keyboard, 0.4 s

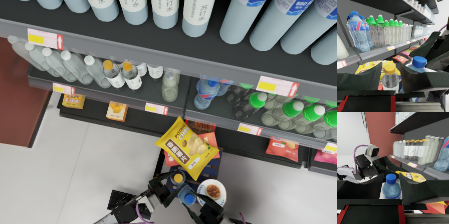R 79 850 -112, -71 -41 57, 63 -1 78, 49. L 44 878 -41, 79 -38 49, 53 1 -85, 54. Camera 1262, 0 97 23, 100 0 0

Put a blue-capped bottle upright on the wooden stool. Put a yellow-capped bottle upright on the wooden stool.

R> d3 r29 w1 e1 z2 L> a2 r27 w3 q1
